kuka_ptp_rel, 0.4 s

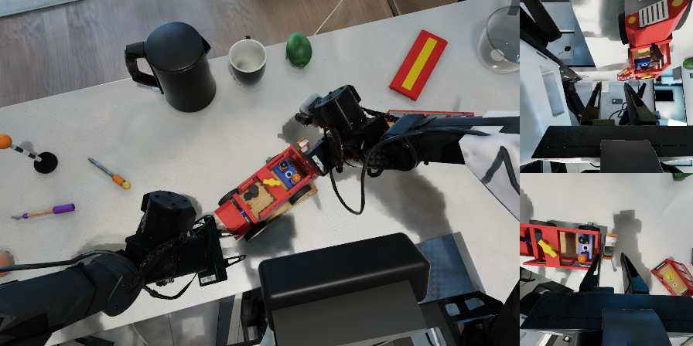R joints 35 110 -70 9 -10 -2, 375 -101 161, 36 22 -91, 52 -86 0, 30. L joints -38 92 -34 -11 -20 -133, 215 84 183, 5 -68 -74, 100 7 1, 35. Camera 169 52 816, 26 -5 -96, -18 -98 0

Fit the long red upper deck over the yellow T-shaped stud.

R: PTP_REL {A1 -13.30, A2 -1.44, A3 -7.98, A4 14.86, A5 15.98, A6 -20.71}
R: GRIP(67.8)
L: GRIP(35.8)
